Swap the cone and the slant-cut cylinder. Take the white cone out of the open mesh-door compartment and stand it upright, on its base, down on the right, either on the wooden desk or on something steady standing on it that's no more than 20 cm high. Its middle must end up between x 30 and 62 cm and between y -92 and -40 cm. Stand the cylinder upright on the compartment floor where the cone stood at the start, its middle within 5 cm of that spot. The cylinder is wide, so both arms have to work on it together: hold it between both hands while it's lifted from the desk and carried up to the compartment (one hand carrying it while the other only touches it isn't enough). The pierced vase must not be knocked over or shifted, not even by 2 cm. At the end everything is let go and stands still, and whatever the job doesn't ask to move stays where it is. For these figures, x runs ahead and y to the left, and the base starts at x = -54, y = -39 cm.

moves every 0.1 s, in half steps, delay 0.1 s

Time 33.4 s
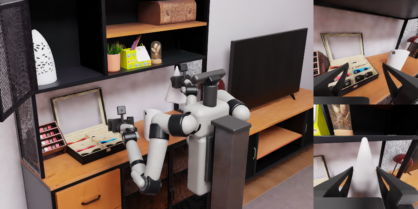C520 R532649782462499592592500538062e553702672 L450685711473500596596499527090e494709587

R528538539500496500490
R519540537502494501490
R516544535500494500490
R511554531
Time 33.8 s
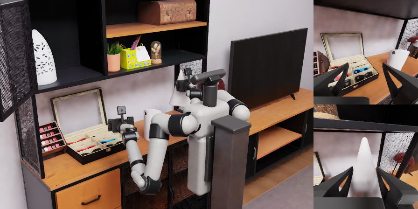C520 R539657790460500592592500540062e554703673 L451685711473500596596499527090e494709587

R501560528502496501490
R496564525
R496570522
R493572520
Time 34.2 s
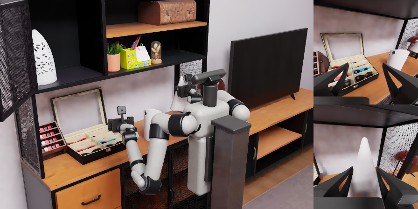C520 R539668796458499591591498542062e556704672 L451685711474500596596499526090e494709587

R491568518
R491568518
R491570518
R492568517
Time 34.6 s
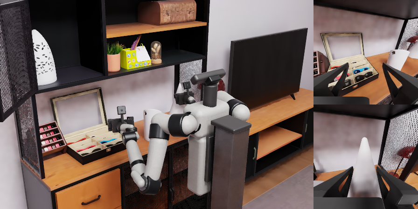C520 R537681800458499591591498542062e556705671 L451685711474500596596499526090e494709587

R492568517
R492568517
R494562518
R495552516
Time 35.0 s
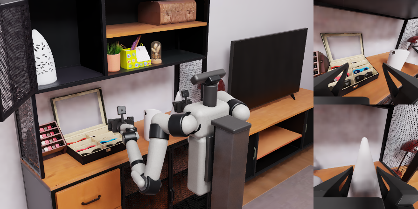C520 R535696803458500591591500542062e557705671 L451685711474500596596499526090e494709587

R496536515
R497528510
R498524509
R501512506
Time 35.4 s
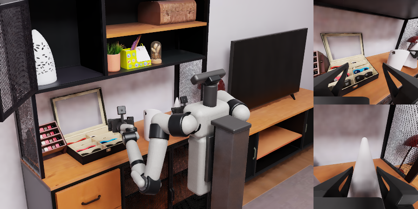C520 R533706805457500590590500543062e559705673 L451685711474500596596499526090e494709587

R502508504
R503506502
R503512502
R506512502
